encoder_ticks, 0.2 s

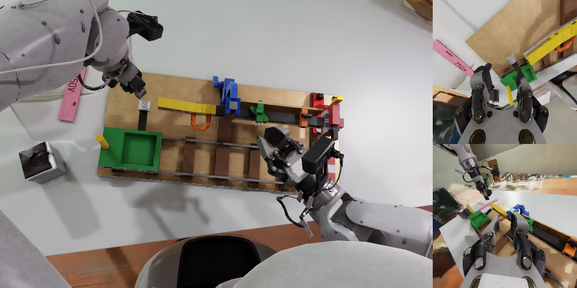R joints -56 -40 2 -116 -36 28 -29, 335 -2 191, 75 66 -2, 64 -74 -20, 24. L joints -22 -50 48 -79 -21 -13 -47, 459 271 134, 1 -16 -99, -61 -79 12, 48. Camera 155 195 868, 23 -14 -96, -3 -99 14
1407,1594,2075,728,1643,2372,1717,24,1801,1475,2592,1145,1805,1902,1514,48

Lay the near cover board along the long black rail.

1359,1515,2125,697,1783,2420,1731,24,1851,1486,2594,1238,1773,1929,1496,52
